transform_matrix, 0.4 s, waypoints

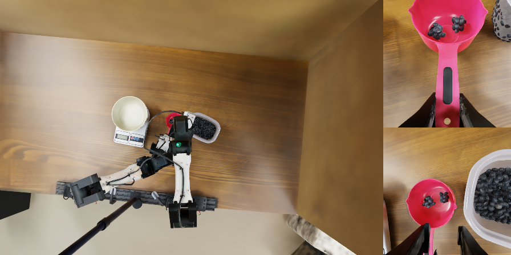R 359 -191 119, 39 10 -91, -22 -95 -20, 26. L 287 -124 40, 64 -17 -75, -27 -96 -2, 20. Camera 271 -250 1342, 7 1 -100, 10 -99 0
right matrix: 0.891 -0.223 0.395 0.359 -0.281 -0.955 0.097 -0.191 0.355 -0.198 -0.914 0.119; gripper: 0.026
left matrix: 0.714 -0.274 0.644 0.287 -0.215 -0.962 -0.170 -0.124 0.666 -0.017 -0.745 0.040; gripper: 0.020

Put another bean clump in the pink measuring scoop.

right matrix: 0.822 -0.200 0.533 0.342 -0.252 -0.967 0.027 -0.241 0.510 -0.156 -0.846 0.123; gripper: 0.027
left matrix: 0.713 -0.273 0.645 0.287 -0.215 -0.962 -0.170 -0.124 0.667 -0.017 -0.745 0.040; gripper: 0.000
